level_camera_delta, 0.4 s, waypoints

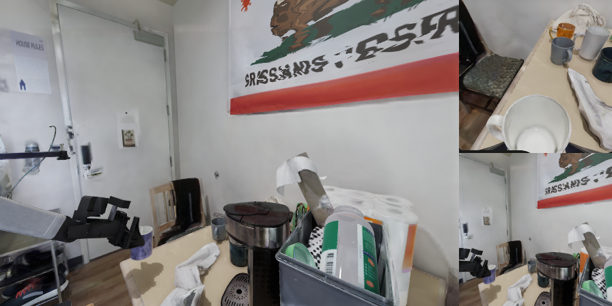R -351 409 627, 50 44 75, 84 -4 -54, 70. Camera 562, 0 13 99, 100 1 0

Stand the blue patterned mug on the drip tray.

R500471501507501499459
